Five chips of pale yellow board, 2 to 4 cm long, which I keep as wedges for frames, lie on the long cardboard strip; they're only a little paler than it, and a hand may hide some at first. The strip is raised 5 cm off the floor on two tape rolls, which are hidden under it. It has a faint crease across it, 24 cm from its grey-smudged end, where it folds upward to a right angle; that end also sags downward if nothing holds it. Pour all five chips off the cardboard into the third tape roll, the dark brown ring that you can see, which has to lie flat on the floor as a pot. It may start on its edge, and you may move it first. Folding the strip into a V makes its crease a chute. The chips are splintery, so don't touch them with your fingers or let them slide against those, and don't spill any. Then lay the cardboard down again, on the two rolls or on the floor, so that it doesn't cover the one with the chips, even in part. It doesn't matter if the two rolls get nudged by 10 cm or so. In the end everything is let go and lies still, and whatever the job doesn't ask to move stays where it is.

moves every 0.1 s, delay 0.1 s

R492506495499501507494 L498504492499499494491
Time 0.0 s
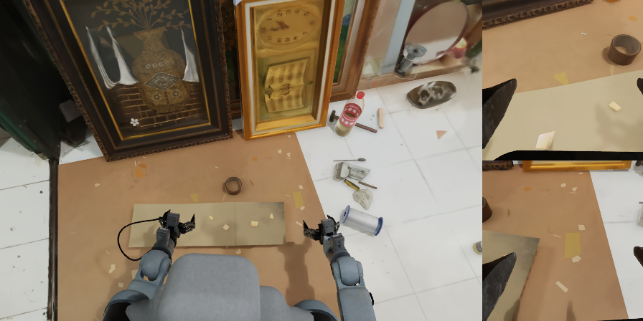C563 R576840359484557580598498521102e588772210 L439836365516556581598498483102e402783217

R484512490497501513494 L496508483498498487491
R470525481494503524480 L488519466497496477472
R460533474492504533483 L484525455496495469477e495473466
R456538470491504536473 L477532447493494466463e493473469
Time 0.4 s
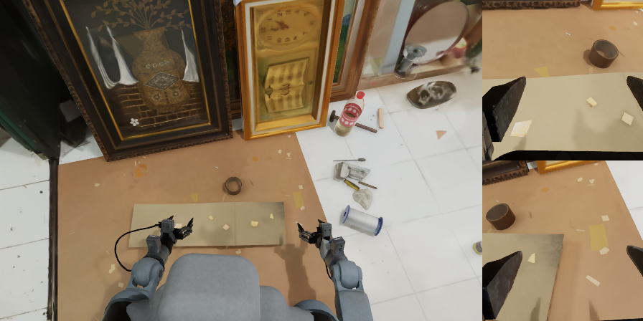C563 R566845355471555578595524519088e583774209 L439839357529551581594471485082e403779210

R458538471491504535482 L477532447493494467475
R457538472491504536473 L479536453494494467464
R456539472491504536482 L482541458494494466475
R457540471491504536473 L485551471493494466484
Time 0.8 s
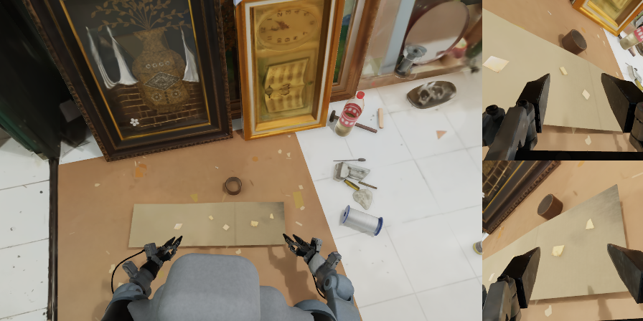C563 R547859344448541575570571509058e574781210 L433850338547537580568427494041e402774204

R456539471491504536482 L489558481493494466500e500529538
R469545479490504536484 L495564492493494466500e503540557
R481549487490504535492 L497570495493495466500
R496544496493504522500 L497556499495496478500
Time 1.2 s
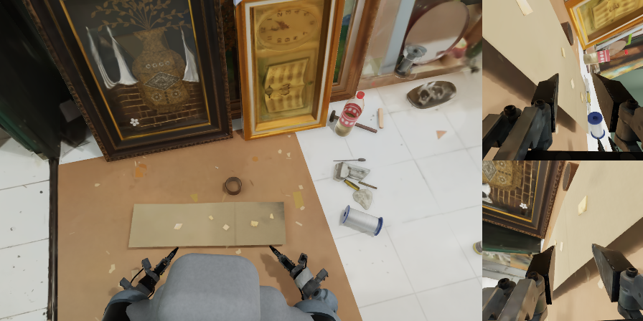C563 R531873334435518574525597498034e565789220 L430869332556517581525403503031e403784218

R500537499495502509500 L497545499496498489500e509524557
R501520500498500503500e502505526 L498527498497499497500
R501507501e504501511 L499511499
R500502499 L502502499
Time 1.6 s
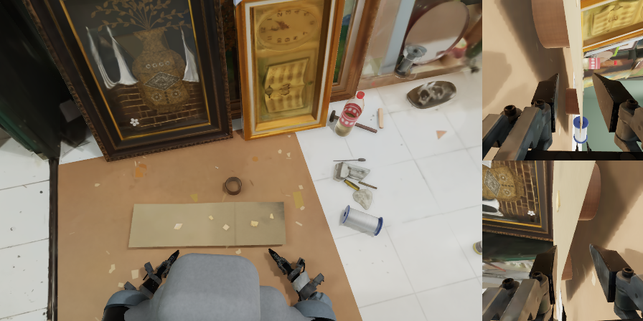C563 R530884334435512575510599493031e563795236 L429883332556512582510401508031e406793236

L502501500
hold
hold
hold
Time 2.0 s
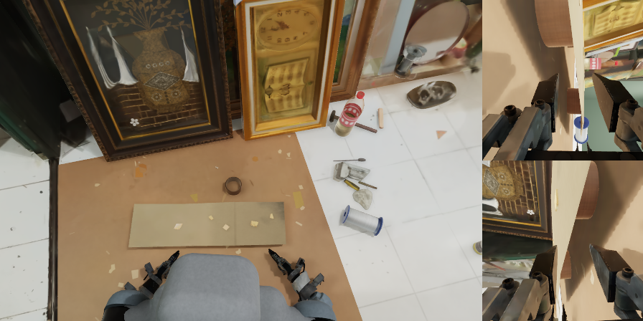C563 R530884333435512575510599493031e564795237 L429884332556512582510401508031e406793236

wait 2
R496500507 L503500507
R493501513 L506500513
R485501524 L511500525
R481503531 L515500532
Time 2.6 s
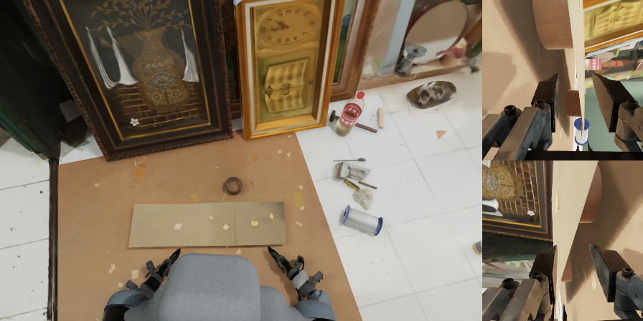C563 R529884337435512575510599493031e563795239 L431884335555513582510401508031e407793238

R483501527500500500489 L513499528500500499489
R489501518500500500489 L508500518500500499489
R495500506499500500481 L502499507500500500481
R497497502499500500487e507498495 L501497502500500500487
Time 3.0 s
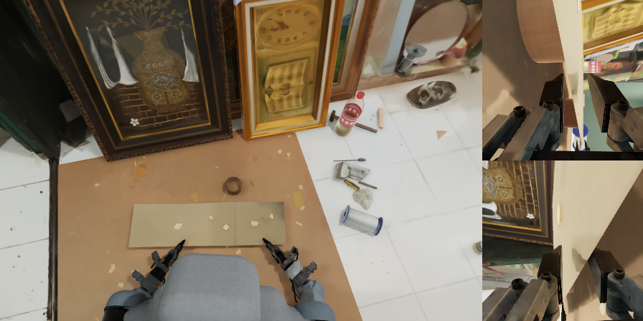C563 R524884346435512575510599493020e560797245 L435884344555512582510401508020e409795242

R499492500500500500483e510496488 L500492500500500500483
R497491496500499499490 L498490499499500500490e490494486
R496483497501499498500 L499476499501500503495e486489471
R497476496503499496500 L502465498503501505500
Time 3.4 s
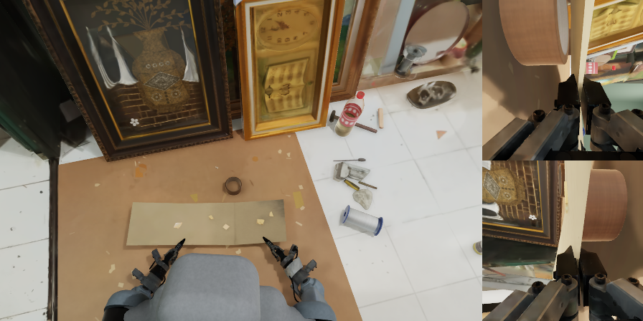C563 R524881347436512575511599493003e563796241 L436879345555512583510401507004e408794238

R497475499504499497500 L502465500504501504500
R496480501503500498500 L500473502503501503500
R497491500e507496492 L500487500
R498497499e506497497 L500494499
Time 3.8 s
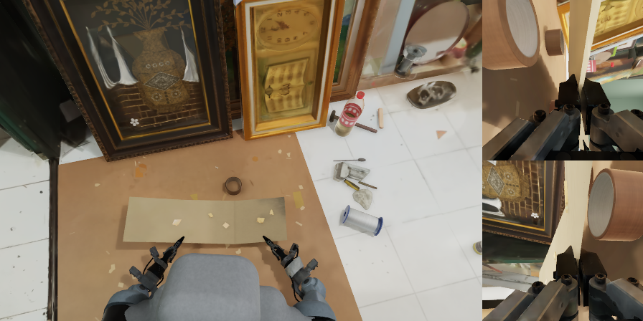C563 R523873347436512576515599497003e565794233 L436869346555512582515401504003e404790228

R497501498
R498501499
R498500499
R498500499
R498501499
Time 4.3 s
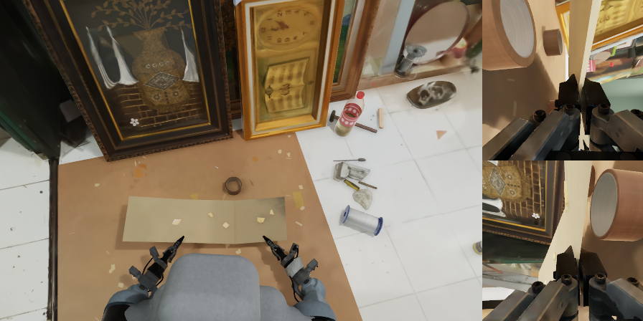C563 R523873347436512576515599497003e566793232 L436868346555512582515401504003e404789227

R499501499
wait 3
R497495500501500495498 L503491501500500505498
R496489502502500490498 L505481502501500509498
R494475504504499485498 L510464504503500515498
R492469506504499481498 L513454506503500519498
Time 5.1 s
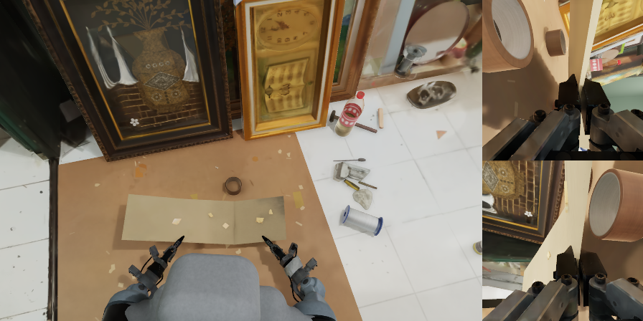C563 R522872347437519576526596497003e567791227 L437865345554518582525403504003e403786222

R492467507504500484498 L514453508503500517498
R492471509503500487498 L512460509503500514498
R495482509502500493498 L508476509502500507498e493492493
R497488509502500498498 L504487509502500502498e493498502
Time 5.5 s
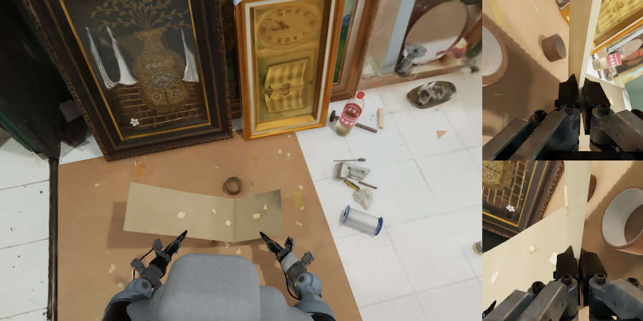C563 R520863350443531576547588500003e568787218 L442850348549528583546411502003e402780211

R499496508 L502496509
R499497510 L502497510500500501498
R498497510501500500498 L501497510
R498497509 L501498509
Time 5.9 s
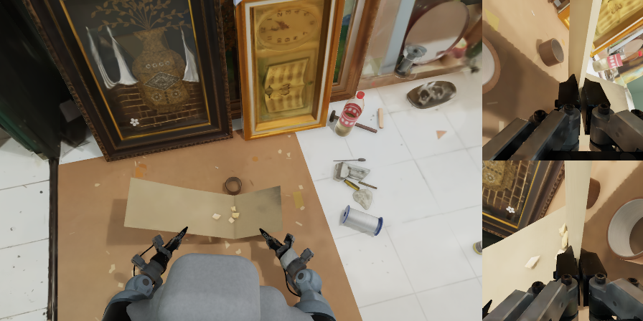C563 R520862352443531576548588500003e568788219 L442848351549528583548412502003e400780212

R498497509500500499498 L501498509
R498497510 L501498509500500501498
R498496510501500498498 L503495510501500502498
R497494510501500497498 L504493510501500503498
